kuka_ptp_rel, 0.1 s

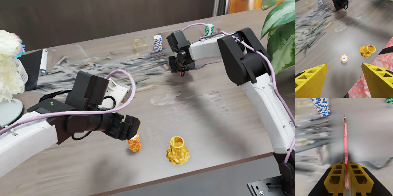R joints 17 142 108 -16 16 18, 600 -173 19, 67 -8 -74, -12 -99 0, 4. L joints -42 62 47 -33 0 0, 226 104 174, 49 -45 -74, -68 -74 0, 77. Camera -242 72 701, 71 -7 -70, -19 -98 -9

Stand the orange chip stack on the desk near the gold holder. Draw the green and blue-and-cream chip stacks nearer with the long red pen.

R: PTP_REL {A1 0.01, A2 -2.61, A3 -0.54, A4 1.79, A5 -1.07, A6 -0.62}
R: GRIP(0.0)
L: GRIP(77.9)
